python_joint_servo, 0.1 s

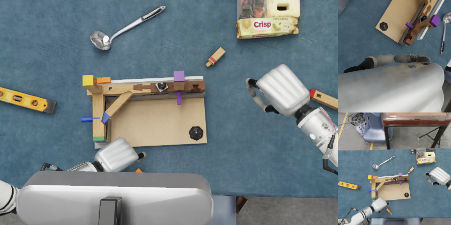R joints 67 -45 -36 -100 -85 77 21, 399 -246 280, 2 41 -91, 79 55 27, 0, tips 6 102 106, -9 108 141, -17 78 93, -35 75 87, -51 83 81. L joints -56 -83 15 -113 65 56 34, 226 67 74, -35 -34 -87, 68 -73 1, 41, tips 0 87 125, 19 123 151, 18 81 75, 34 84 74, 51 87 68. Camera 226 -42 1136, 15 0 -99, 0 -100 0
right.servo_j([1.166, -0.783, -0.632, -1.746, -1.482, 1.348, 0.360])
right.gripper.move(0.000)
right.move_thumb(0.006, 0.102, 0.106)
right.move_index(-0.009, 0.108, 0.141)
right.move_middle(-0.017, 0.078, 0.093)
right.move_ring(-0.035, 0.075, 0.087)
right.move_little(-0.051, 0.083, 0.081)
left.servo_j([-0.973, -1.446, 0.263, -1.964, 1.132, 0.983, 0.600])
left.gripper.move(0.041)
left.move_thumb(0.000, 0.087, 0.125)
left.move_index(0.019, 0.123, 0.151)
left.move_middle(0.018, 0.081, 0.075)
left.move_ring(0.034, 0.084, 0.074)
left.move_little(0.051, 0.087, 0.068)

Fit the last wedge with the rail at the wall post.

right.servo_j([1.120, -0.802, -0.646, -1.660, -1.526, 1.382, 0.381])
left.servo_j([-0.967, -1.493, 0.258, -1.929, 1.120, 0.985, 0.610])
left.gripper.move(0.038)
left.move_thumb(-0.001, 0.087, 0.125)
left.move_middle(0.018, 0.080, 0.075)
left.move_ring(0.034, 0.084, 0.073)
